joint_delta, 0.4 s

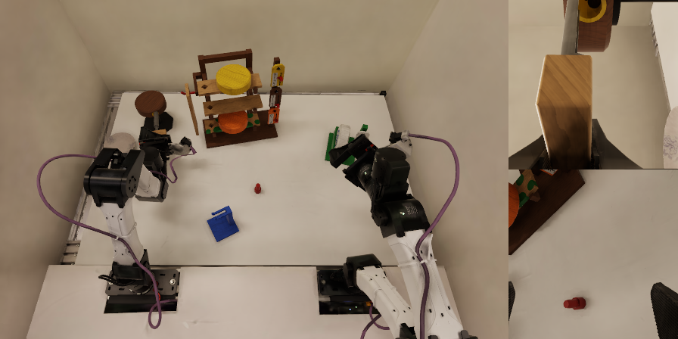R joints 8 42 51 -33 4 43, 266 -256 279, 90 6 -43, -23 -77 -59, 82. L joints -4 119 37 81 -14 90, 475 353 125, 98 18 -3, -3 0 -100, 15. Camera -166 -8 964, 50 -1 -86, 0 -100 1

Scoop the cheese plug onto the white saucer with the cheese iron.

L501502503485498500485
